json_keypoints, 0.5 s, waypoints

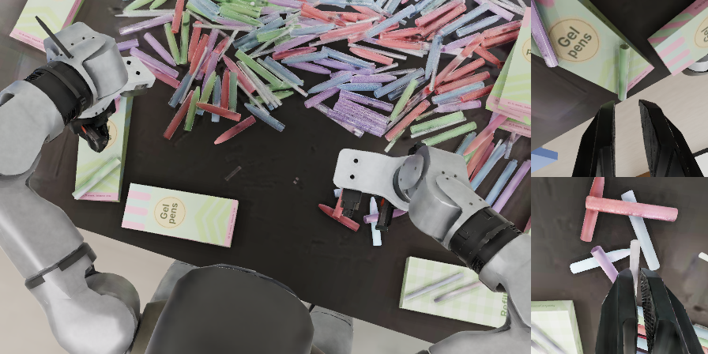R 256 -113 70, -2 17 -98, 100 8 -1, 4. L 199 265 100, -37 -3 -93, -48 -85 22, 16. Camera 92 -3 951, 15 5 -99, 32 -95 0
{"right": {"points": [258.4, -134.2, 187.7, 243.7, -114.5, 69.6, 268.1, -112.4, 69.5]}, "left": {"points": [244.1, 267.9, 211.1, 190.6, 249.6, 103.7, 207.9, 280.2, 95.9]}}

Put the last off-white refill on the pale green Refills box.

{"right": {"points": [185.6, -239.4, 190.5, 175.1, -245.2, 70.7, 192.4, -235.3, 70.4]}, "left": {"points": [243.8, 268.0, 211.1, 190.4, 249.8, 103.6, 207.6, 280.2, 95.9]}}
